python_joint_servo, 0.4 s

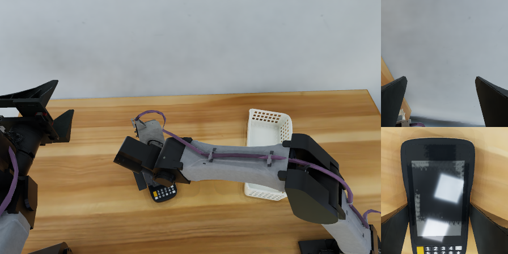R joints 68 133 105 -41 25 46, 237 124 25, 52 15 -84, 30 -95 1, 73. L joints 14 48 25 15 18 -92, 325 322 249, 99 -8 -12, 12 6 99, 87. Camera -52 85 725, 52 -8 -85, -8 -100 4
right.servo_j([1.186, 2.314, 1.838, -0.713, 0.437, 0.794])
right.gripper.move(0.073)
left.servo_j([0.251, 0.833, 0.440, 0.266, 0.322, -1.600])
left.gripper.move(0.087)

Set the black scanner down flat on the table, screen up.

right.servo_j([1.184, 2.316, 1.841, -0.717, 0.440, 0.801])
right.gripper.move(0.087)
